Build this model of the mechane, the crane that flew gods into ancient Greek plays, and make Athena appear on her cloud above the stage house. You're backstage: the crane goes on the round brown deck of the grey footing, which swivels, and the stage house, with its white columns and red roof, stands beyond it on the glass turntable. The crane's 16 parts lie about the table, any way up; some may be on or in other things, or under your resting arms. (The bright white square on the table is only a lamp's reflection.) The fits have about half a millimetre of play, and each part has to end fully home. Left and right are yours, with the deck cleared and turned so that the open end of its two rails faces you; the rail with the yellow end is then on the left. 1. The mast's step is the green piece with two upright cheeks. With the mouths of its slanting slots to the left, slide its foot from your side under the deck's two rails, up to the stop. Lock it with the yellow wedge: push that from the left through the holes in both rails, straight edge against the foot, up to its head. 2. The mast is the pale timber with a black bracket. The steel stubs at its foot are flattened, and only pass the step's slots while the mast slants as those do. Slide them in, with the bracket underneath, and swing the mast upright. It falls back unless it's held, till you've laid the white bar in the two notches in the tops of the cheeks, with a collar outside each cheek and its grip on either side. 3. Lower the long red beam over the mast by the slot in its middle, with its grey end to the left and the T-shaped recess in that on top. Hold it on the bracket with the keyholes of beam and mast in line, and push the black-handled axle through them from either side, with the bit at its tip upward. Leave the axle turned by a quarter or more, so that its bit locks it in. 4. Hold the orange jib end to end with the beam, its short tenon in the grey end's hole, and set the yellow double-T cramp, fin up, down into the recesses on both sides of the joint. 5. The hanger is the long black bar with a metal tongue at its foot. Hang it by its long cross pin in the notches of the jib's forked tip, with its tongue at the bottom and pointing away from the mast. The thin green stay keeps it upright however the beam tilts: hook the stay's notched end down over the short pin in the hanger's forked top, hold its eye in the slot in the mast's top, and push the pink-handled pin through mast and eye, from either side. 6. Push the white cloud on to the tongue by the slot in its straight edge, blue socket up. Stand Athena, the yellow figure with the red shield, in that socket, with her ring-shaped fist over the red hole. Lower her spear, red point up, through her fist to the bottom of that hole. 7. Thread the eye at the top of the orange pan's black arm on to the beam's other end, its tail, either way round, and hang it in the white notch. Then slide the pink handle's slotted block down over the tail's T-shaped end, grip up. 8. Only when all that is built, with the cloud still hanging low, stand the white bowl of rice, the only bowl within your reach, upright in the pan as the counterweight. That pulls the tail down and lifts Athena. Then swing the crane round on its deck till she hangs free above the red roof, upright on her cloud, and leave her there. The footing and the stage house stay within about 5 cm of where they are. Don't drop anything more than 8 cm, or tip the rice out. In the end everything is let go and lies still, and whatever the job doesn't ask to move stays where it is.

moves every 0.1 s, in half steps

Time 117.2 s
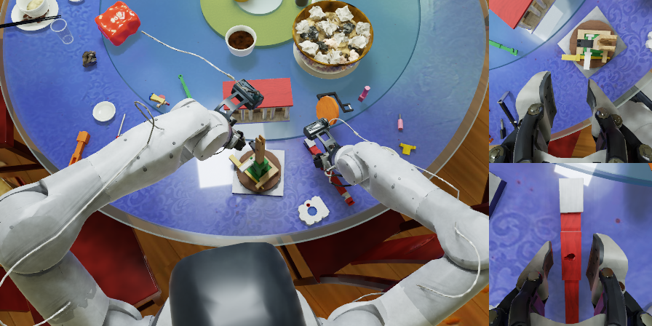C569 R557778357475586545587499550038e608683271 L493719346527588538573507432034e419645272

R506480492 L457524495
R516492476 L454524496496498500500
R526498457 L443528496
R530500448 L431534500
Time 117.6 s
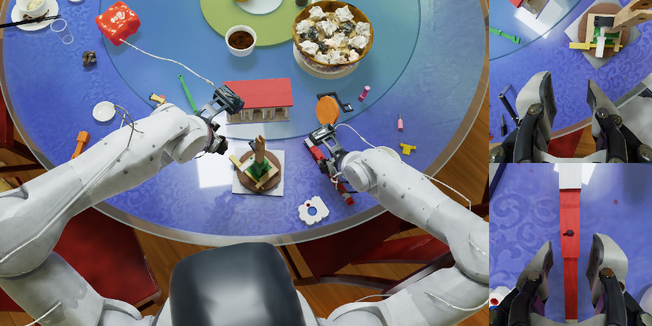C569 R560776351476586545587499550038e612682265 L483724346527589536573506432034e411647271

R519498465 L454524496e460518499
R521498465497500501500 L456524497497498501500e460522499
R526498457 L448528494
R531500450 L435534495496500500500
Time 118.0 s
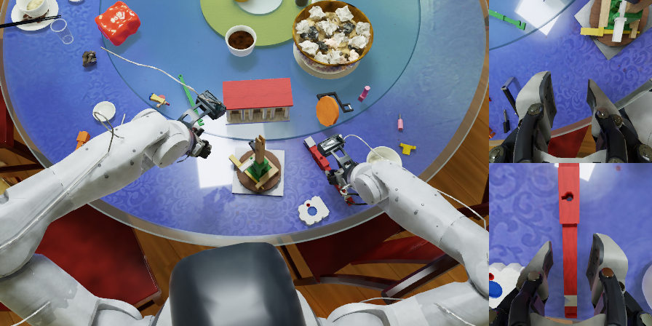C569 R566776342475586544587499550038e618684257 L472730345526590535573505432034e403650270

R518498466 L454526496
R505498487 L455524499
L445530497498500499500
L432536496e449534488
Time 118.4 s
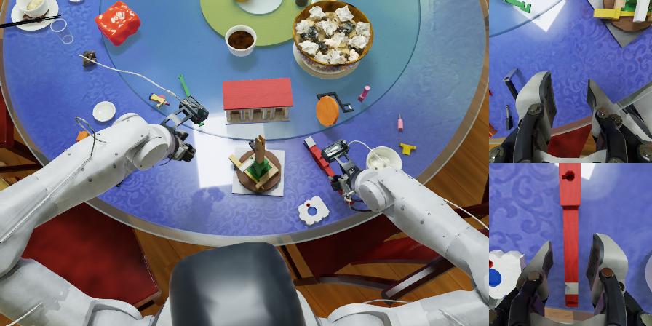C569 R567776339475586544587500550038e620685252 L461735345526590535573505432034e396654267

L456524497e464528494
L459524494496498498500
L446528495496500500500
L431536495
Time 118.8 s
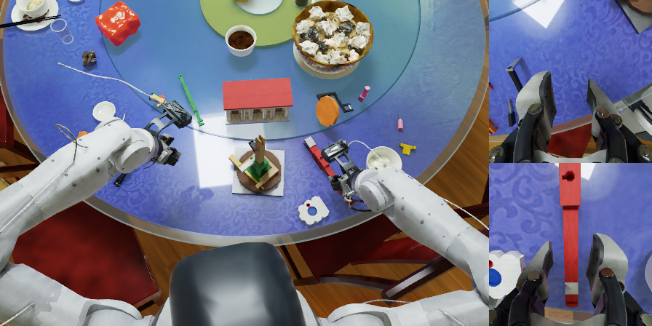C569 R567776339475586544587500550038e620685252 L451740344526591533573504432034e389659265

L453526498
L456526497e470530490
L445530497497500501500e463538485
L438534494
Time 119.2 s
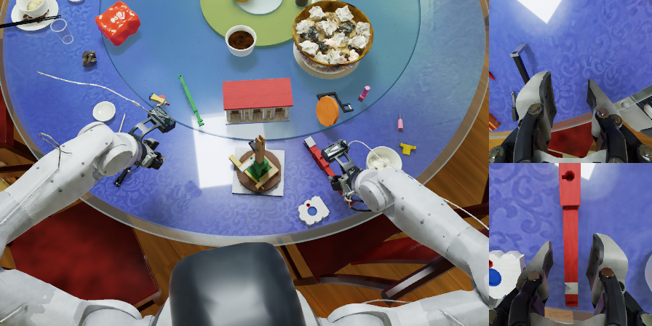C569 R567776339475586544587500550038e620685252 L440746343525591532573503432034e382664262

L460520499
L455524499496498498500
L442530498
L430536497
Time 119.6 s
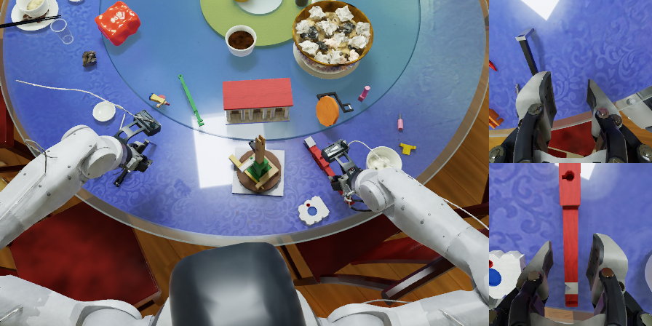C569 R567776339475586544587500550038e620685252 L430751343526592530573502431034e378669259

L455524499
L455524499498498499500
L442530498497498501500e478536485
L430536497e475542483
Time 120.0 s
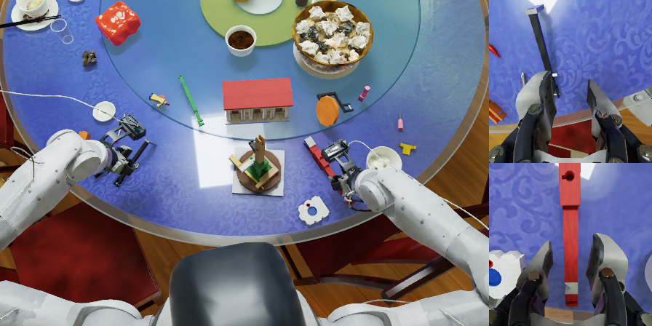C569 R567776339475586544587500550038e620685252 L419757342525592529573502432034e374674256

L460522499
L459522500498498499500
L444528499
L428536496496498500500
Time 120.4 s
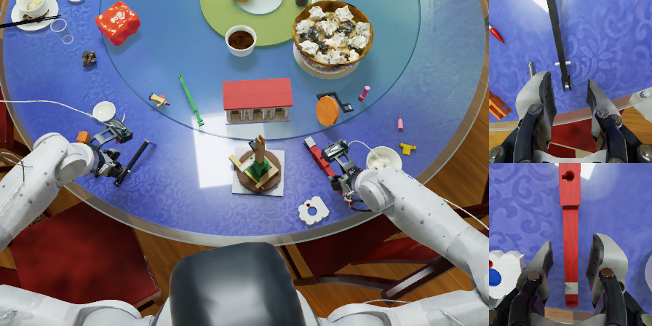C569 R567776339475586544587500550038e620685252 L409762342525593528573501432034e371678254

L454526496
L453526498e490524492
L442530498e489528491
L434532497498496499500
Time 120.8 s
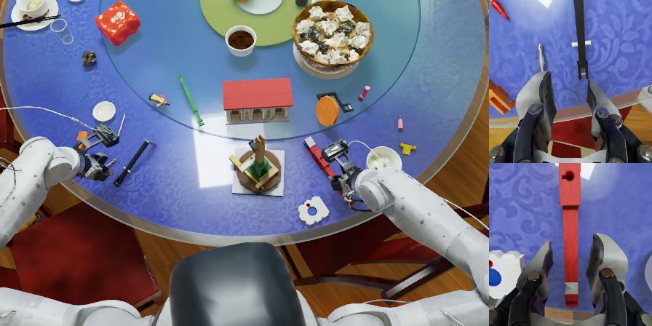C569 R567776339475586544587500550038e620685252 L398768342525593527573500432034e370682252

L455522499
L461520499
L464520498498500499500
L463520496
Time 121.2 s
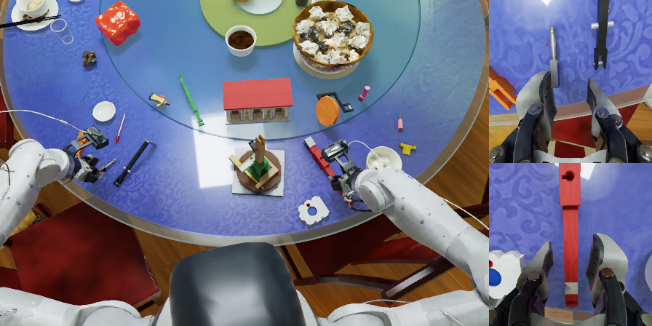C569 R567776339475586544587500550038e620685252 L391772342525593526574499432034e369684252

L468516498
L477512499
L481510499497498501500
L484510498
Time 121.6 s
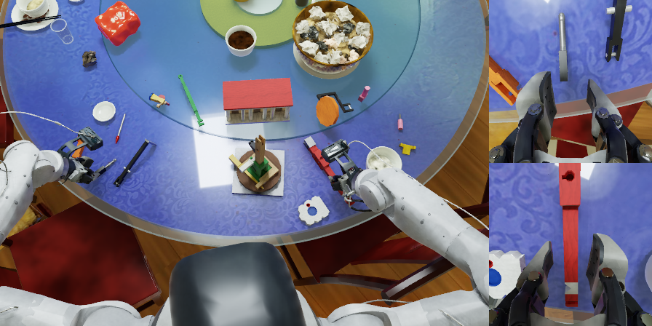C569 R567776339475586544587500550038e620685252 L386774342525593526574499433034e369685253

L486508498e498510499
L486508497e496512498
L489504500
L488504502
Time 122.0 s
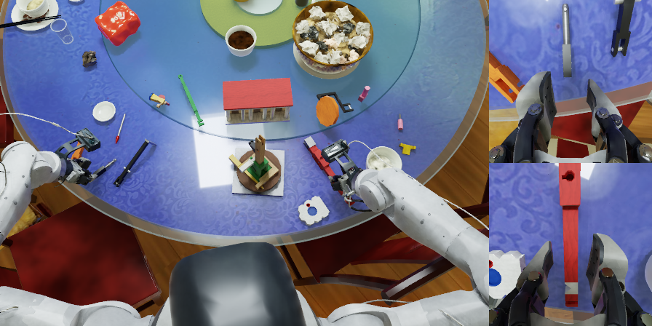C569 R567776339475586544587500550038e620685252 L384775341525594525574499433034e369686253

L491502501
hold
hold
hold
R497514507
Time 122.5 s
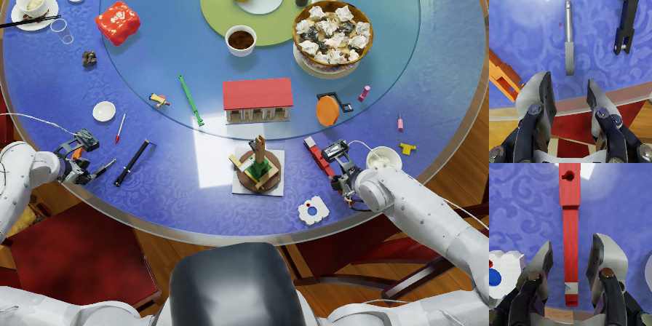C569 R567776340475586544587500550038e620685253 L383775341524594525574499433034e369686253

R492526514
R493530512
R495518507
R497514507498498499500
